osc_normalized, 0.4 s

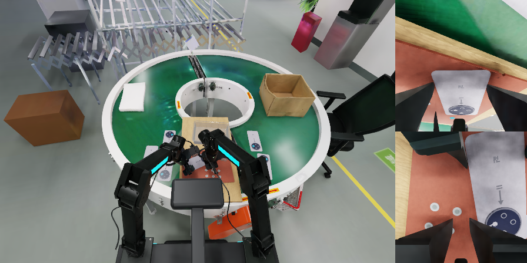R 361 -51 85, -2 6 -100, 96 27 -1, 23. L 380 46 71, 21 -42 -88, 90 44 0, 74. Camera -104 27 922, 64 -2 -76, -1 -100 2

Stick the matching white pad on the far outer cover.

[-0.050, 0.031, -0.010, 0.000, 0.000, 0.000, 0.43, 0.000, 0.000, 0.000, 0.000, 0.000, 0.000, -0.39]
